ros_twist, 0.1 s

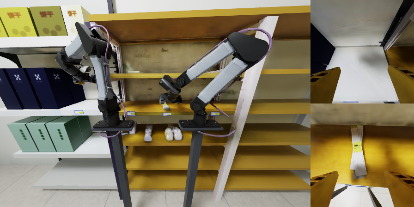R 200 -96 66, 79 6 -62, 8 -100 0, 92. L 272 510 209, 83 0 -56, 1 -100 1, 93. Camera -445 -4 264, 95 2 -31, 1 -100 -2

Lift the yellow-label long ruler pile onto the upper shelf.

right_twist: {linear: {x: 0.073, y: 0.021, z: -0.035}, angular: {x: 0.00, y: -0.06, z: 0.06}}
right_gripper: {position: 0.093}
left_twist: {linear: {x: 0.000, y: 0.000, z: 0.000}, angular: {x: 0.00, y: 0.00, z: 0.00}}
left_gripper: {position: 0.093}
